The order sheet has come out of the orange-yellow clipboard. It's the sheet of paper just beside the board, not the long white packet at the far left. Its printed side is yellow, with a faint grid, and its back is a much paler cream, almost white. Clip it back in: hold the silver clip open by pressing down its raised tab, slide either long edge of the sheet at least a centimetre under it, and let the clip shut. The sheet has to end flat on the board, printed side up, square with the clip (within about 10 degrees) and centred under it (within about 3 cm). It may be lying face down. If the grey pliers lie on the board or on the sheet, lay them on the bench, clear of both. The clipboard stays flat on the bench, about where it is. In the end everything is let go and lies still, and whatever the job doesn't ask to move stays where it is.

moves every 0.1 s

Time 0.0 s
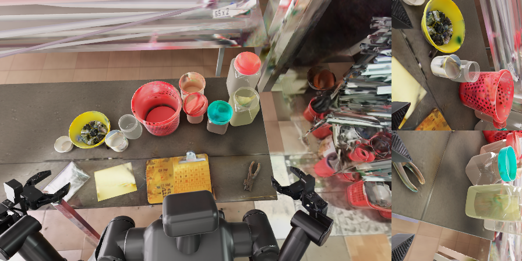C567 R599768310465557574590499543103e571750197 L356738297539559571588499452104e385738201

L503509504500504501460
L506518507499508501460
L509531512498514501460e490488499
L512538516498518502460e485483501
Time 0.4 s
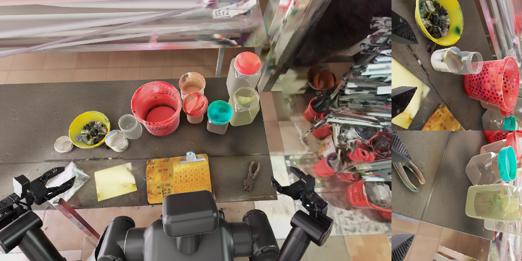C567 R599768310465557574590499543103e571750197 L359747301548560564579502439061e383736202

L514551516495520503472
L516555519495523504482
L516553520496524503493
L515549521496523503500e474479537
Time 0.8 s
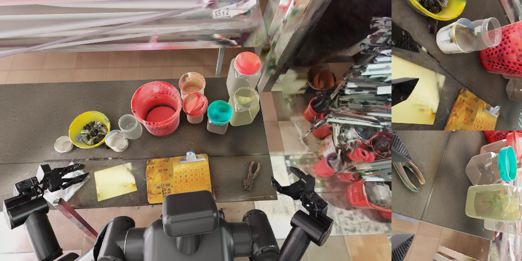C567 R599768310465557574590499543103e571750197 L365768309562566543555502417039e376731211

L512542519497519503500e476477537
L509539514496517504500
L508531513497514502500
L506522513499511502500
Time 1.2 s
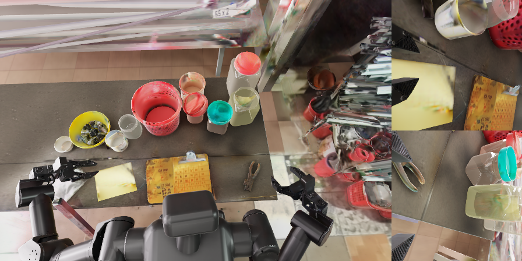C567 R599768310465557574590499543103e571750197 L369784314567570524534500406039e369726225

L504514511500508502500e495493526
L504510509500506501500e496493522
L499505504499503501500
L499501503
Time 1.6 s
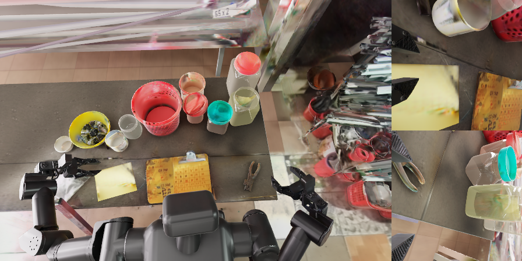C567 R599768310465557574590499543103e571750197 L371788316568571519527500404039e368725233

L499499502
hold
hold
hold
L508505501
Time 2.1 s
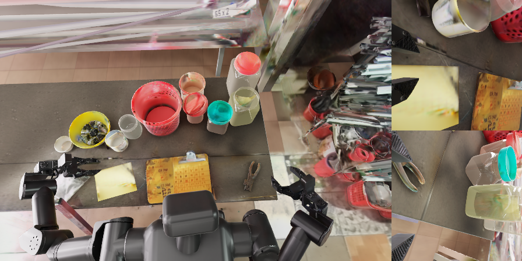C567 R599768310465557574590499543103e571750197 L371787317568571520528500404039e368725233

L515509501
L525515501
L530519501
L528519500
